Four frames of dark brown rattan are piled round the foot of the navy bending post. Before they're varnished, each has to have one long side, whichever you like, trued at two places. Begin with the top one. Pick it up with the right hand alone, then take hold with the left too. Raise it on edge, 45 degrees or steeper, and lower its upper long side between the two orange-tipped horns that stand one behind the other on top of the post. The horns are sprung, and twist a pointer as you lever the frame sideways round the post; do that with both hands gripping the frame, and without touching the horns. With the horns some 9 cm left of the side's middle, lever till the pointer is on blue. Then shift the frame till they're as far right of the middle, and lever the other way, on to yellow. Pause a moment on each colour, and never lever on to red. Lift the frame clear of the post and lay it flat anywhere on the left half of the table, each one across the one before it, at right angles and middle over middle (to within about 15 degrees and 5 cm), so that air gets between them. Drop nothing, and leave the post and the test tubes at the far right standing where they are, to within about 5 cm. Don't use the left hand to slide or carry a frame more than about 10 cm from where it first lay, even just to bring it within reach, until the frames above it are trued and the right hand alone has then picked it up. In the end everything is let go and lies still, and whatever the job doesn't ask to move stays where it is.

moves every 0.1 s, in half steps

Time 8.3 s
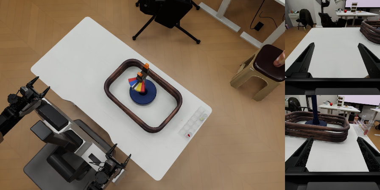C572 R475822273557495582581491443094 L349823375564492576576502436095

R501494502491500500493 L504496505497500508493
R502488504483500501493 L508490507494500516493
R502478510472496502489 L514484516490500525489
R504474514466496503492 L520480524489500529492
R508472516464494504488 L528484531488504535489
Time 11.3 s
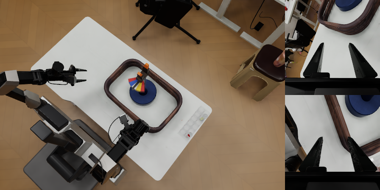C572 R484815308486583554587484547053 L418812380586548519483561423053

R516510530496480511500 L560506463509524505500
R518514529497482512500 L559510461506522504500
R516516530500480513500 L562508458508524503500
R518518529500482513500 L561510456508524503500
R519520531501482513500 L560512454508522503500
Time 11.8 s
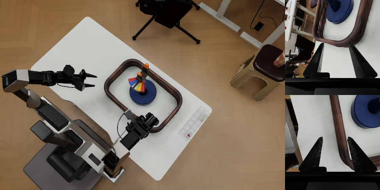C572 R486818314469581549579493561053 L430814372587549507468566432053

R519520531504480514500 L561514451510522502500
R521524530504482514500 L561516451510522502500
R521528530504484514500 L558514459505518502500
R517528527503486512500 L551512467503512501500
R513526523502490510500 L544508475503508501500
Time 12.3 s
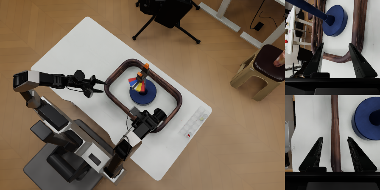C572 R489824322450574546567499574053 L445817362587550497457570443053

R511520519504492509500 L536508478503508501500
R510514513503494505500 L526506485
R506514508 L521506492
R499514507 L519504493
R497514508503500501500 L518502496
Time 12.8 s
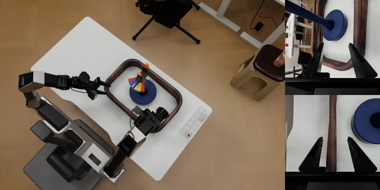C572 R490828325446571545565500576053 L451817360586550495456571445053

R494514507 L515504495
R496514506 L516504497
R494514505 L516504497
R495510504 L514504496
R497506504 L507504497
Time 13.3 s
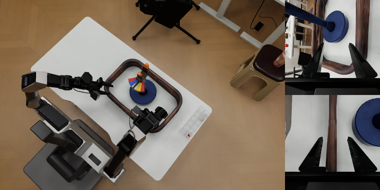C572 R489830326446571545565501576053 L454818360586550495456571445053

L503502496
hold
hold
hold
R486516509
R472532515
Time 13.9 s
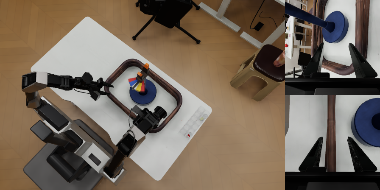C572 R488831327447571546565500576053 L454818359586550495455571445053

R474526510
R476524509
R480524514
R476526511
R482520509
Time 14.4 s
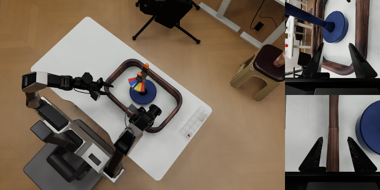C572 R482839331446571546565500576053 L454818359586550495455571445053

R486516509
R490512507
R490512507
R492512506
R492512506
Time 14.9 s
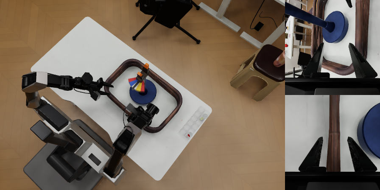C572 R479841333446571546565500576053 L454818359586550495455571445053

R492514506
R495508503500500500460
R498506501500500500460
R502502499500500500461
R503502501500500500478
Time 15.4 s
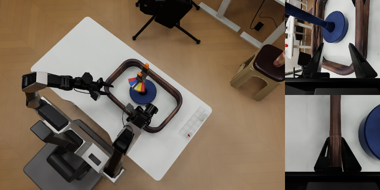C572 R478842333446570546565500576020 L454818359586550495455571445053

R503502501500500500481
R503502501500500500482
R502502499500500500482
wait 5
R500494500505500496490
R500488500509500491490
R500478500517500485490
R502470499522500481490
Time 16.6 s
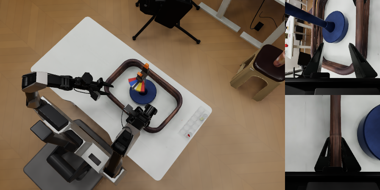C572 R478842333449571550565493576019 L454818359586550495455571445053

R504464505527500476490
R507462510530498475490
R510462511531498477490
R512462512531498477490
R516460515532498474490
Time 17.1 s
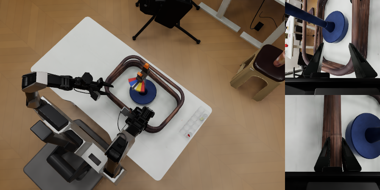C572 R480837334461567563561467572020 L454818359586550495455571445053

R518460516534498473490
R523458516534498473490
R527458516532498474490
R531456519532498474490
R534456520533498476490
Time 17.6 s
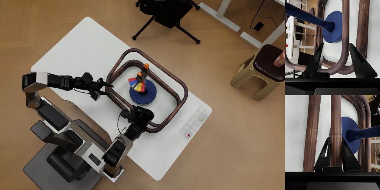C572 R486831338472557577551441563020 L454818359586550495455571445053

R527460516526496481490
R521466512521498483490
R513472509515498489490
R507478506510500493490
R504480503506500495490
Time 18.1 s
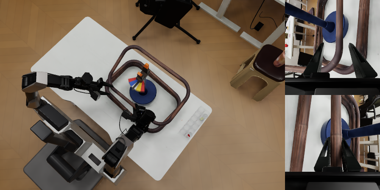C572 R489829339475552581546433558020 L454818359586550495455571445053

R502480504506500495490
R504480503506500495490
R504480503506500495490
R502482504506498495490
R502488504
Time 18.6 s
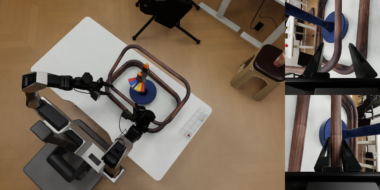C572 R489827340475551582545431557020 L454818359586550495455571445053

R501494502
hold
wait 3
L509506500494502505500
L520514500486502509500
L531522501482502513500
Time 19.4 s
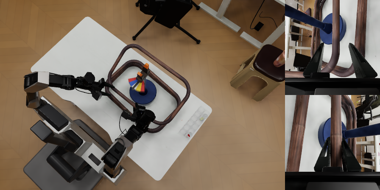C572 R489826340475551583544430556020 L456820358584553490452565442053

L536526505477502517500
L542526505482500513500
L539524504490500507500
L532522498493502503500
L525518497495500503500
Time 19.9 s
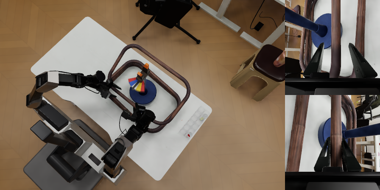C572 R489826340475551583544430556020 L465826358579559483446553435053

L520512500
L515510499
L514510496
L514508496
L514508496
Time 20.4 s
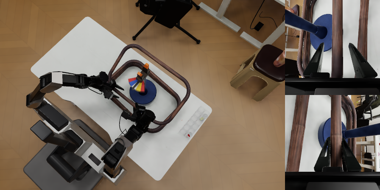C572 R489826340475551583544430556020 L468828358579559482446553434053

L512508497
L508506498
L504504498500500500460
L502500499500500500460
L502498499500500500462
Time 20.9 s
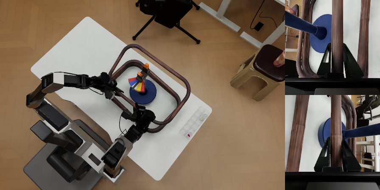C572 R489826340475551583544430556020 L470830357579559482446552434020

L502498499500500500479
L502498499500500500483
L500500500500500500483
L500500500500500500483
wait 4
R501486497504500498490 L501486497503500496490
R500474496507500497490 L500474496508500494490
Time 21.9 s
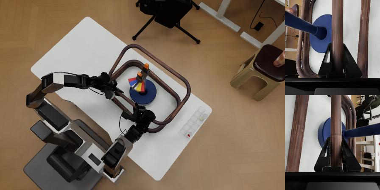C572 R489825340476550583544429556020 L470829357579559483446553434019

R502456495512500492490 L501458493512500492490
R502444495515498491490 L504446494515500491490
R504440494517498490490 L506440493516500488490
R504440494517498490490 L505438491516498488490
R504444485517498490490 L504444485515498489490
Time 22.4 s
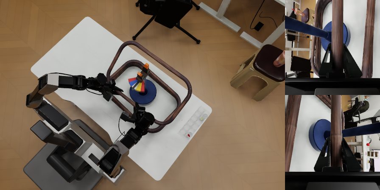C572 R490814338478542588537420547020 L470817355583554491452564441019

R504446480517498490490 L505446478515500489490
R504460461515500491490 L504460461513500490490
R501476446514500491490 L502476444513500490490
R501498440508500494490 L501494440507500492490
R500510449 L499508447505502496490
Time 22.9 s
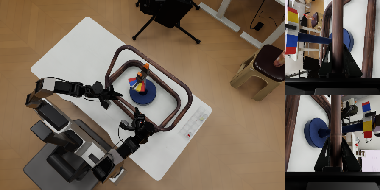C572 R491807327481534592530413538020 L471810345588548497458574448019

R501514460503500501490 L498514459
R500512467 L498510468
R498508477 L498506477
R500506482 L500506480501500497490
R501506484 L500506482
